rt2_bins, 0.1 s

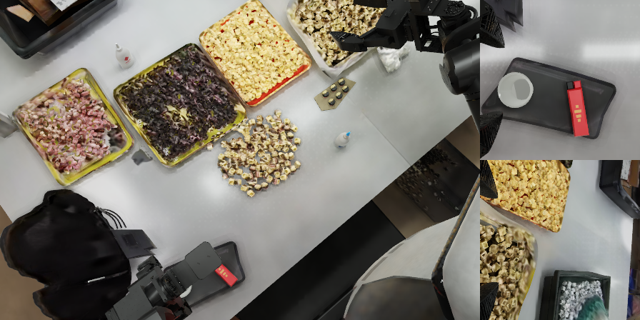R 480 -335 126, 78 23 -59, 27 -96 -2, 92. L 260 303 84, 3 -4 -100, -100 4 -3, 73. Camera 228 150 961, 16 -13 -98, -63 -78 0

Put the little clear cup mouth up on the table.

0 128 128 128 128 128 128 0 126 128 127 130 129 125 55
